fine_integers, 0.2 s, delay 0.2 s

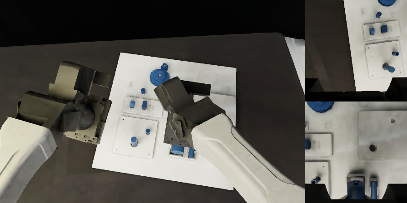R 347 -103 59, 32 -7 -94, -23 -97 -1, 29. L 362 118 118, 34 -12 -93, -35 -94 0, 40. Camera 154 -14 735, 42 -4 -91, -7 -100 1
34672,-10327,5869,30428,-3622,5157,2896,36153,11755,11845,29797,-5352,5618,3989

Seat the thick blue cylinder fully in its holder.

34951,-10208,4754,30455,-3603,5158,2248,36151,11761,11844,29802,-5363,5602,3996
